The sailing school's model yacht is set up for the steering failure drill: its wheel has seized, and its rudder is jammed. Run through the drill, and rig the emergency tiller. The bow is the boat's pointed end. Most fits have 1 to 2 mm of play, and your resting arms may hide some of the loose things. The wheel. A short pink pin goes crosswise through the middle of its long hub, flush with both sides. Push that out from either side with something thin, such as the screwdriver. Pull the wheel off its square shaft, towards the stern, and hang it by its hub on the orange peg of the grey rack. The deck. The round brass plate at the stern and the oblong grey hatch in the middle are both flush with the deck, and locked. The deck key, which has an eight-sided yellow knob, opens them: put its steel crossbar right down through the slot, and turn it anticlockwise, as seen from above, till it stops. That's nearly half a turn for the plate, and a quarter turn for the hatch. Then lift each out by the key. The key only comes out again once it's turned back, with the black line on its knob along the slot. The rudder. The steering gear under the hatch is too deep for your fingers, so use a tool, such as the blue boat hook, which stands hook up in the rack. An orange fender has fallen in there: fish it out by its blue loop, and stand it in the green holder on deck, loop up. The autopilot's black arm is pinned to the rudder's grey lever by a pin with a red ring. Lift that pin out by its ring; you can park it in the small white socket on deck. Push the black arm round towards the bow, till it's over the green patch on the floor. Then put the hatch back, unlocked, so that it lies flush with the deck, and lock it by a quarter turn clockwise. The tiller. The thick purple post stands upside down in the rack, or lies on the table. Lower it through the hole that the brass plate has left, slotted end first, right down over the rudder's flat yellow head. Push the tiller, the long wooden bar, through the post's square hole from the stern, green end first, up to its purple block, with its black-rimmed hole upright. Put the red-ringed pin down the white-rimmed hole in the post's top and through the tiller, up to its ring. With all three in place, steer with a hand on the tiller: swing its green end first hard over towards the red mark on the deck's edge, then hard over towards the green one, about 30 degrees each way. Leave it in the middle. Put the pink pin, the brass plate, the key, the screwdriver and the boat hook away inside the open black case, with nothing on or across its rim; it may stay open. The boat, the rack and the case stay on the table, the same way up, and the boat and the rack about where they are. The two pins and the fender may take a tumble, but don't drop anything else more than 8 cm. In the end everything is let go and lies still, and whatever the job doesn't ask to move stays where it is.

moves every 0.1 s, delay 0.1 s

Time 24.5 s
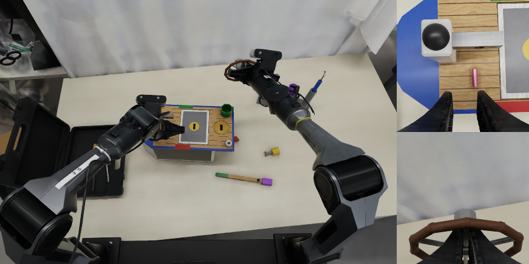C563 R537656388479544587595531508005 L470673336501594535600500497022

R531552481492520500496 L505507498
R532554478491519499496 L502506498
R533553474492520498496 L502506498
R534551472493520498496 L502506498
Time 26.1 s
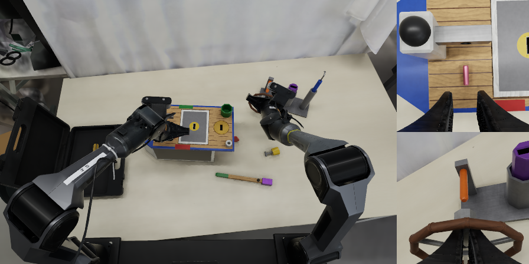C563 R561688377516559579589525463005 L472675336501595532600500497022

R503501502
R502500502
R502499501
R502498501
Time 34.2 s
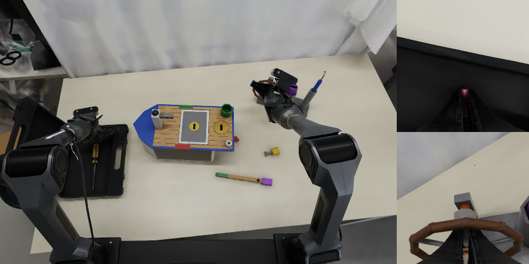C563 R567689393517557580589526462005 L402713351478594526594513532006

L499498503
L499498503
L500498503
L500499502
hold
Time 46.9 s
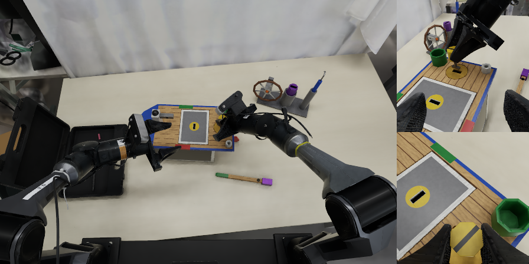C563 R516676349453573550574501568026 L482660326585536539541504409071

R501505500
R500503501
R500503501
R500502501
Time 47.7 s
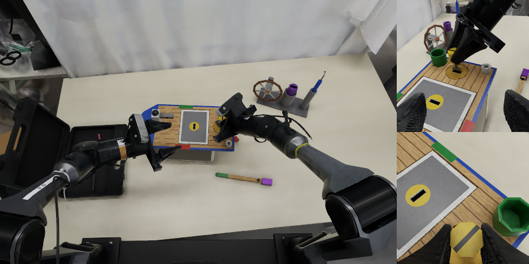C563 R516677349453572551573500568026 L482660326585536539541504409071

R500502501
R500502501
R500502501
R500502501
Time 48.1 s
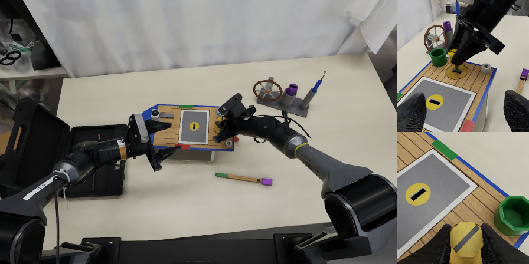C563 R516678348452572550573501568026 L482660326585536539541504409071

R501504500
R501506500
R501508500
R501510500
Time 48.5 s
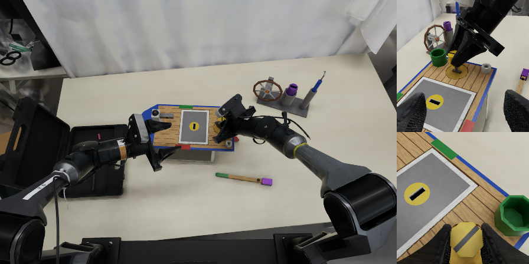C563 R516679349452572551573501568026 L482660326585536539541504409071

R500509499
R500507499
R500503500
hold
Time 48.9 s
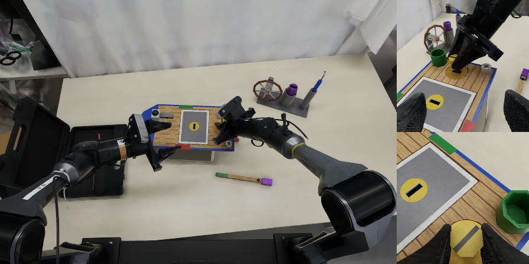C563 R516681349452572551573501568026 L482660326585536539541504409071

hold
hold
R500501499500496500490
R500500499500492500490
R500500498500481500490
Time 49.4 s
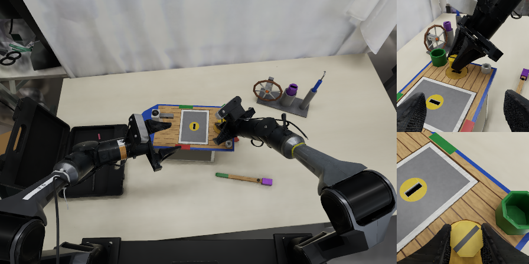C563 R516681349452572550572500570026 L482660326585536539541504409071

R498500498500472500490
R498499497500465500490
R498499496500462500490
R498499495500460500490
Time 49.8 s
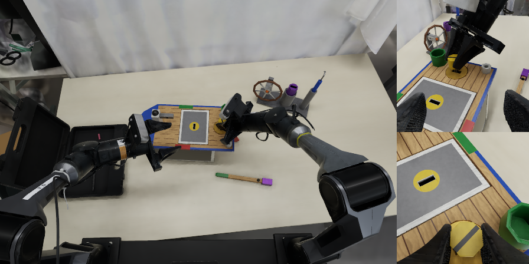C563 R516681349437571531546501589026 L482660326585536539541504409071

R499499494500460499490
R500499494500462499490
R500499494501464499490
R500500494500474499490
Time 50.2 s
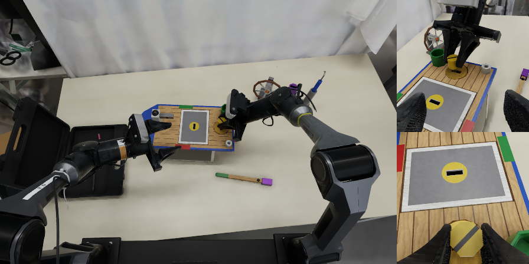C563 R516681348430571507510501599026 L482660326585536539541504409071

R500500495500482499490
R500500496500490499490
R500500496500494500490
R500500497500497500490
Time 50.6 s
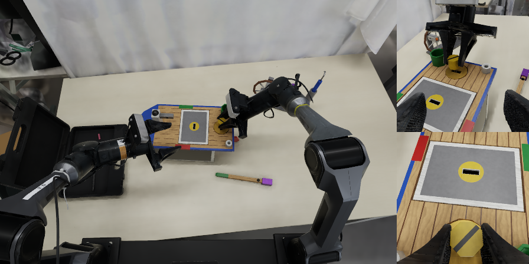C563 R516681347431572494492500600026 L482660326585536539541504409071

R500500497
R500500497
R500500497
R500500497499498500517
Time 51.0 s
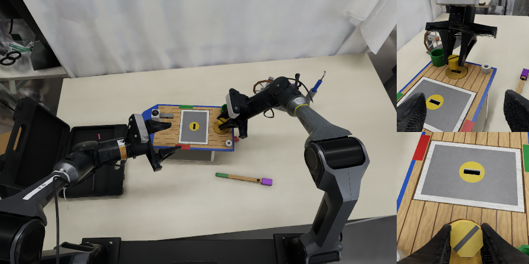C563 R516681347431572494491500600026 L482660326585536539541504409071

R500500498499498500517
R500500498499499500514
hold
hold
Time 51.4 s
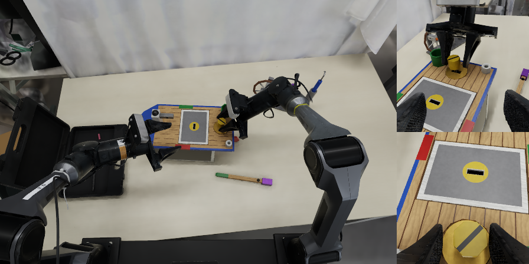C563 R516682347430571492490501599041 L482660326585536539541504409071

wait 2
R500496500500501500500
R500493500500502500500
R499487500500506500500
R498481500500510500500
R499482501499522500500
R500487502498533500500
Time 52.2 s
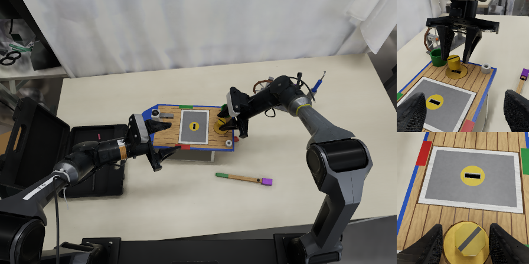C563 R516678346431572497496501600041 L482660326585536539541504409071

R499492504496546501500
R499495507496554502500
R501496508496559501500
R504498508496556499500
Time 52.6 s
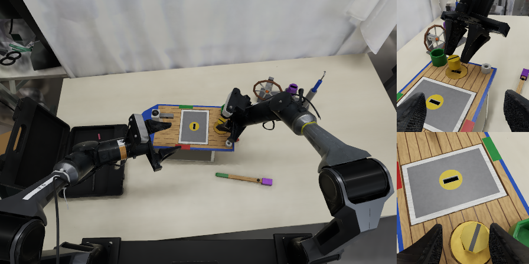C563 R516676346437574525542505591041 L482660326585536539541504409071

R504496507498542500500
R505496506500534502500
R504496505501531504500
R503496505498531506500
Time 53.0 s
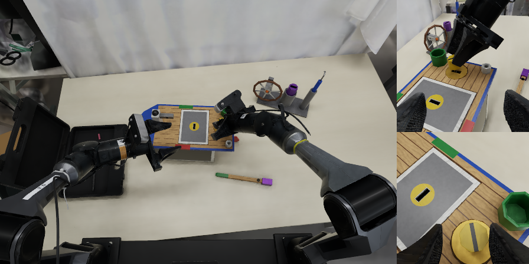C563 R516676348458577549582508557041 L482660326585536539541504409071

R502495504496529506500
R501495502493532505500
R501493504495528503500
R501495503491536501500
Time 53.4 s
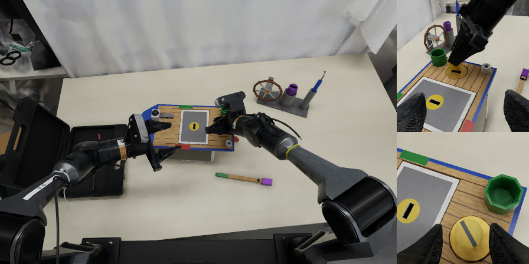C563 R517676349471579554594513531041 L482660326585536539541504409071

R502500502495542497500
R503500501499537497500
R505499502506544494500
R504498502505542495500
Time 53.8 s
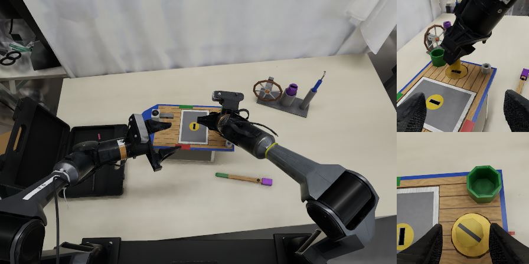C563 R517675349498582557599510489041 L482660326585536539541504409071

R505498501502544497500
R504499499500531499500
R504500499499520499500
R502502498499510500500
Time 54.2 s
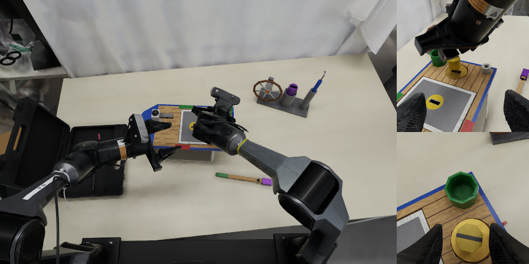C563 R518675350525580554586507450041 L482660326585536539541504409071

R500502498499505501500
R499502498
R498502499
R498502499
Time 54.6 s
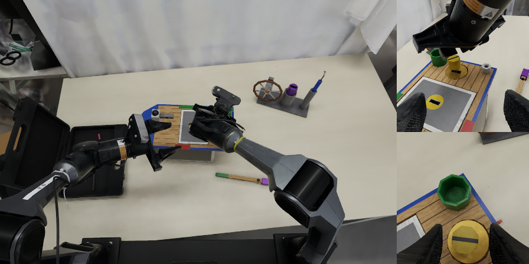C563 R519674350528580552583507445041 L482660326585536539541504409071

R498502500
R499502500
hold
hold
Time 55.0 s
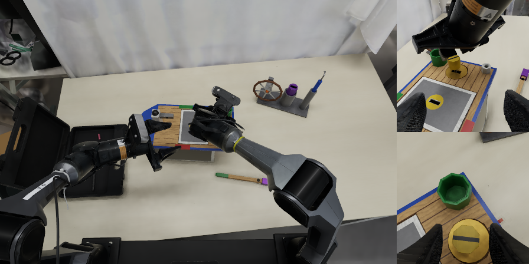C563 R519675350528581552583507444041 L482660326585536539541504409071

hold
R500502500
R501505501499502499500
R501511501498504499500
R502515501497507499500
R502515501497507500500
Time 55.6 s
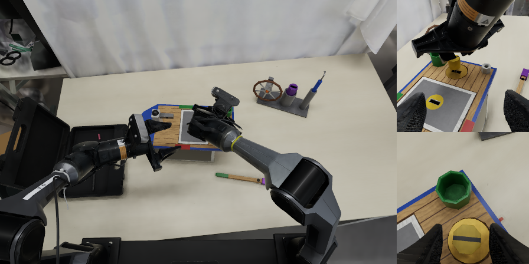C563 R518677350530581550581506442041 L482660326585536539541504409071

R501512500497506500500
R502507501498504500500
R503503501
R503500501
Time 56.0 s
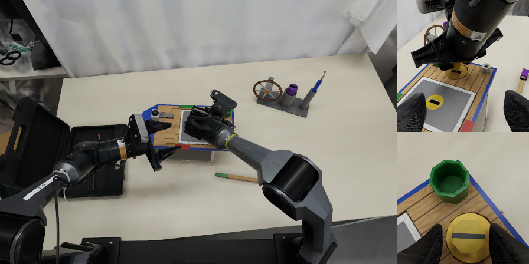C563 R518681350533583546578504438041 L482660326585536539541504409071

R503499501
R503499501
R503500501
hold
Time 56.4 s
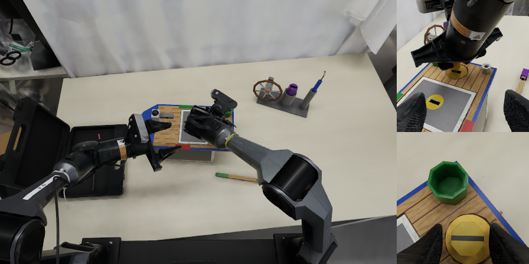C563 R518681350533583546578504437041 L482660326585536539541504409071

hold
R500500500500500500460
R500500500500500500460
R500500500500500500474
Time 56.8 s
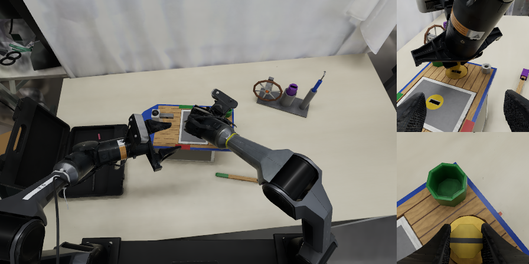C563 R519681351533583546578504437026 L482660326585536539541504409071

R500500500500500500475
R500500500500500500475
hold
R500500500500498499490
R500500500500495499490
R500500499500489498490
R499500499499483497490
R499500500499475497490
R498500501500469497490
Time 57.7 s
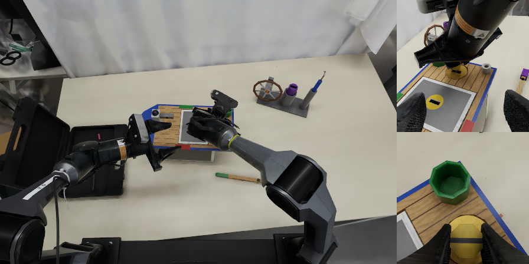C563 R518681350529583548584502445026 L482660326585536539541504409071

R498500501501463498490
R497501501501460498490
R497501501501458498490
R497500501501457498490
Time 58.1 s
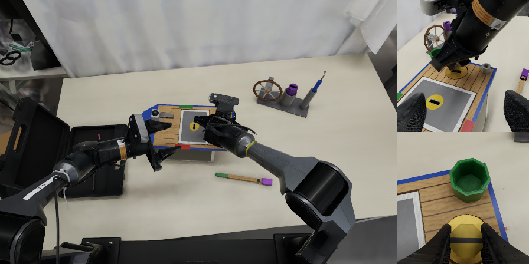C563 R518681350510582556598501480026 L482660326585536539541504409071

R497500501501457499490
R497500501501458499490
R497500500502458499490
R497500500502461499490
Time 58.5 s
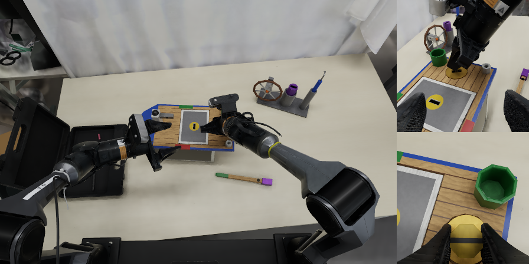C563 R517681350482583553595501531026 L482660326585536539541504409071

R498500500503471499490
R497500500503470500490
R497500499502466500490
R498500499502460499490
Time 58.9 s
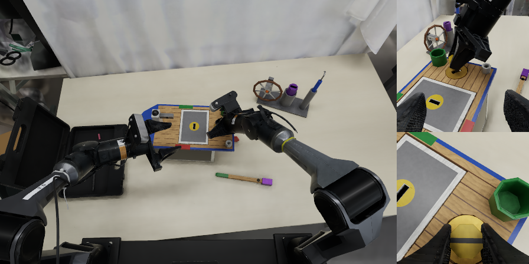C563 R516681349467583545582501557026 L482660326585536539541504409071

R497500499502457500490
R497500499502462500490
R497500499503467500490
R498500499502479500490
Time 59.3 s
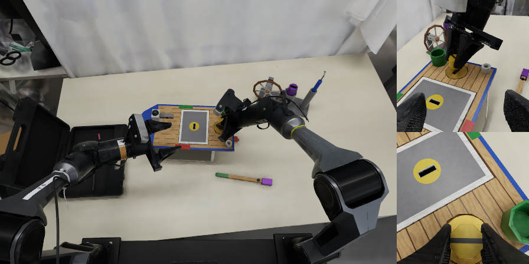C563 R516681348451583527550502586026 L482660326585536539541504409071

R498500500502487500490
R499500500501494500490
hold
hold
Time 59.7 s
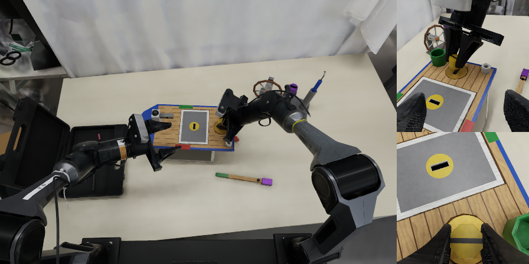C563 R516681348448583521538501593026 L482660326585536539541504409071

R499500502
R499500502
hold
hold
